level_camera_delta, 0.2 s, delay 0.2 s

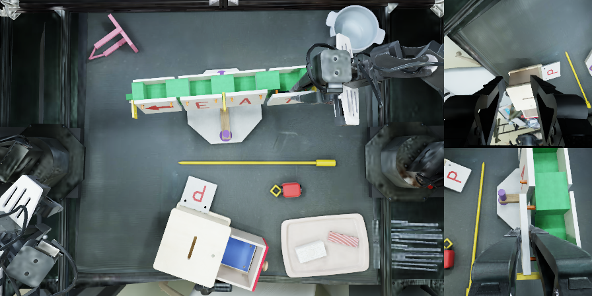R 132 600 126, -72 69 -7, -8 2 100, 7. L -315 570 -103, 19 97 -14, 55 1 84, 31. Camera 862, -1 100 4, 100 1 0

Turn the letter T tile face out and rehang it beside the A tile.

R499500505500500500493 L500500500500500500501
